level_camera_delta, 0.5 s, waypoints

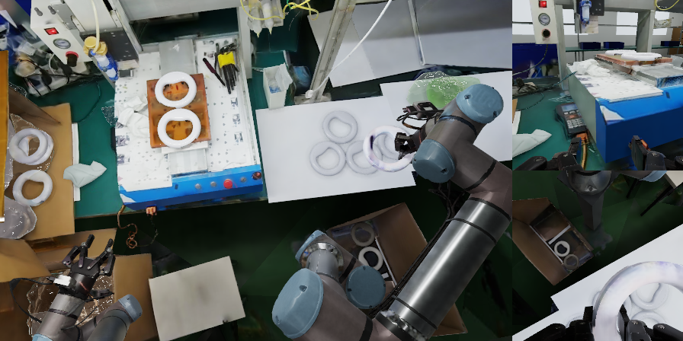R 414 876 294, -1 100 0, -93 -1 38, 29. L -466 1036 81, 19 35 92, 98 0 -21, 56. Camera 1220, 0 96 28, 100 0 0

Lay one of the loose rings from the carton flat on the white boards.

R663602604499539501471 L500500500500500500501
